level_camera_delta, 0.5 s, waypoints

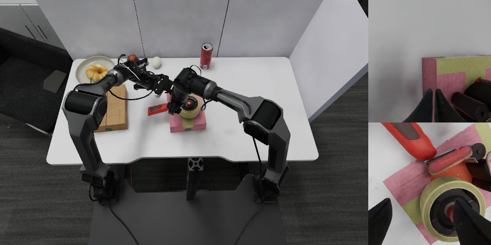R -24 757 474, -15 97 21, 44 -13 89, 60. L -115 813 598, 40 87 29, 89 -44 8, 0. Camera 934, 1 89 46, 100 -1 0

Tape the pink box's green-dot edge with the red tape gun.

R475515514518457483500 L478483518491473496500
